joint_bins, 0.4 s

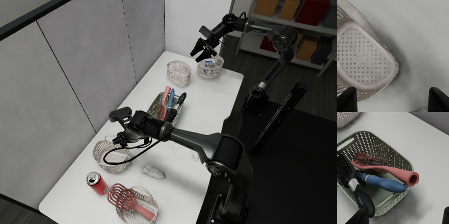R joints -14 82 -68 58 63 -81, 350 -246 287, 54 63 -55, 73 -68 -6, 50. L joints -1 101 -88 -9 55 36, 438 254 214, 41 -15 -90, -56 -82 -12, 50. Camera 137 558 897, 25 -56 -79, -91 -41 0

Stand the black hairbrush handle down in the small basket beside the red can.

128 128 128 128 128 128 127 107 136 122 129 124 136 127
